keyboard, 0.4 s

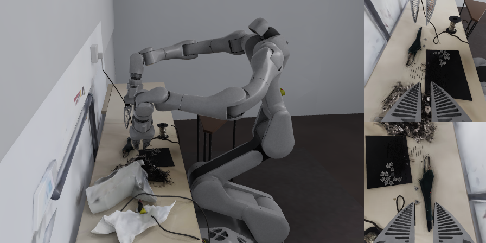R -255 718 1895, -8 96 -27, -100 -9 0, 43. L -184 713 1627, -12 80 59, 98 0 19, 20. Camera 816, 0 34 94, 100 0 0

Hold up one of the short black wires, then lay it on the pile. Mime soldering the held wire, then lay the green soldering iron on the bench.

R> a8 f2 s6 i1 q2 l1 L> a5 f4 w5 k1 e3 l1
